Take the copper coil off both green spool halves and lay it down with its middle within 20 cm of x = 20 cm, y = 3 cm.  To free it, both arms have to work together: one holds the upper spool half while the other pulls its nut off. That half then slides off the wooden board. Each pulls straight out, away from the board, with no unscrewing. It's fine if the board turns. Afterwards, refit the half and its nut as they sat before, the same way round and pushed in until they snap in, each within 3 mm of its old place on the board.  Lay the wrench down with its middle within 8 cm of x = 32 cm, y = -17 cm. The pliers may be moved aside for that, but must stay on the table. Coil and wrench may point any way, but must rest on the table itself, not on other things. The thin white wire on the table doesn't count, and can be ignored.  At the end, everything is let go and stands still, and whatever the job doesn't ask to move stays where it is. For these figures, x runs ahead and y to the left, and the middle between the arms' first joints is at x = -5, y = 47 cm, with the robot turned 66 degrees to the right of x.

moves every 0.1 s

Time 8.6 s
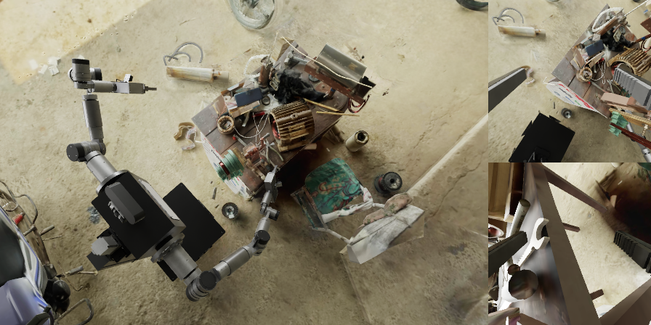C576 R554942342534556576518575437092e516847236 L395799409542582539591465477093e327781415

R499508501
R499507501
R501503499
R502501497
R505501492
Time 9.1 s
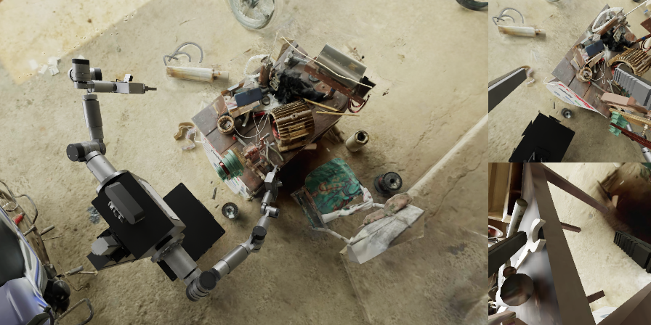C576 R555943343534555577518576438093e514846239 L395799409542582539591465477093e327781415

R507500489
R508500487
R508501488
R507501490
R504494495
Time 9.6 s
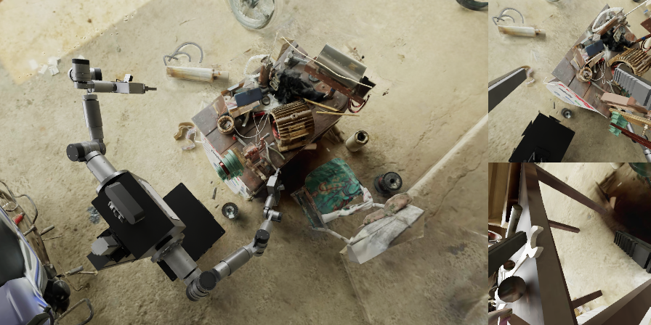C576 R558943337534555577519576438093e518845235 L395799409542582539591465477093e327781415

R501488498
R502486499
R502489499
R499491499505504505500
R496491499510508508500
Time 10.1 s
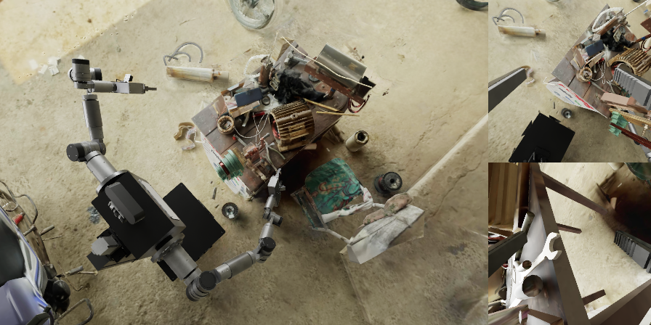C576 R558938336534553578514579440093e521845228 L395799409542582539591465477093e327781415

R495491499512509509500
R496492499512510510500
R496491499511509509500
R495491499512509509500
R496491498512510509500
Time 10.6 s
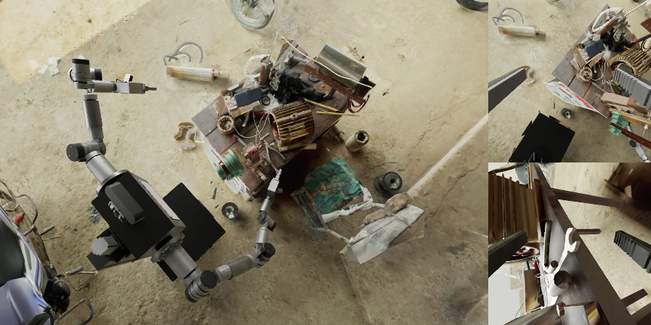C576 R556933336540541582490591459093e519851222 L395799409542582539591465477093e327781415

R495492499512510509500
R495491499512509509500
R495491499512509509500
R497495499506505505500
hold
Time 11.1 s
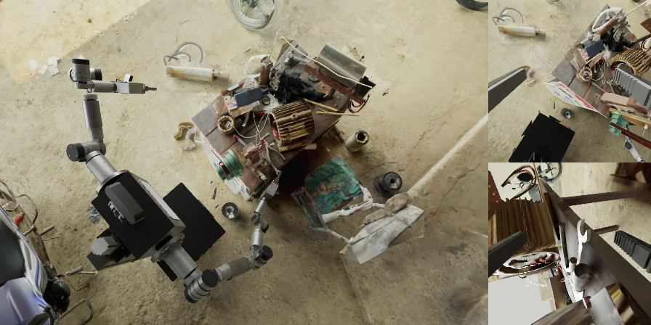C576 R553929335547533582474594477093e516855220 L395799409542582539591465477093e327781415

hold
hold
hold
R501505503501501500460
R503510507501501501460
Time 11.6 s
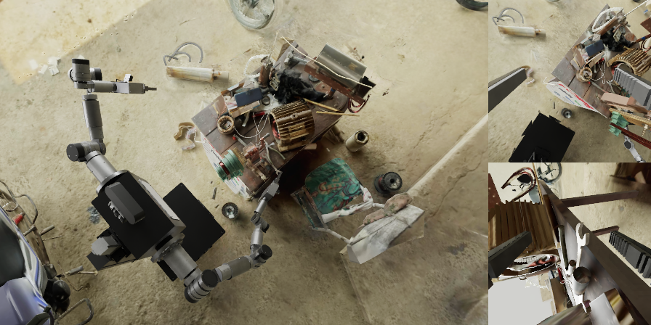C576 R555930336548533582473594478076e515856221 L395799409542582539591465477093e327781415

R502511509500500501460
R501511509500500501462
R501506506500500500475
R501504507500499500485
R504505508500499500492
